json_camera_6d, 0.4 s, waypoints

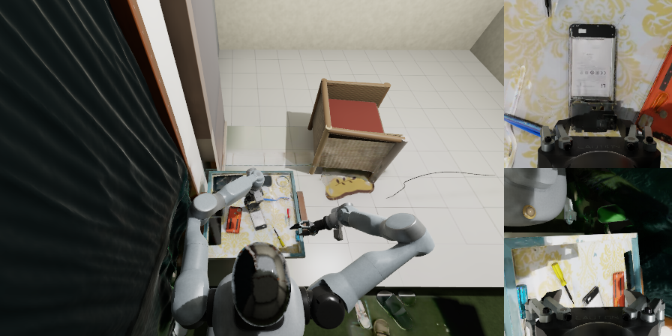R 223 332 1281, -78 37 51, -63 -50 -59, 91. L 9 225 1493, -2 57 82, -95 25 -19, 68. Camera 1390, 1 -57 -82
{"right": {"position": [0.223, 0.332, 1.281], "rotation": [-0.043, 0.782, -0.622, -0.630, -0.504, -0.591], "gripper": 0.091}, "left": {"position": [0.009, 0.225, 1.493], "rotation": [0.316, 0.785, -0.532, -0.949, 0.250, -0.194], "gripper": 0.068}}

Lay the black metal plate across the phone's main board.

{"right": {"position": [0.223, 0.332, 1.281], "rotation": [-0.043, 0.782, -0.622, -0.630, -0.505, -0.591], "gripper": 0.092}, "left": {"position": [0.011, 0.226, 1.493], "rotation": [0.313, 0.784, -0.536, -0.950, 0.250, -0.189], "gripper": 0.028}}
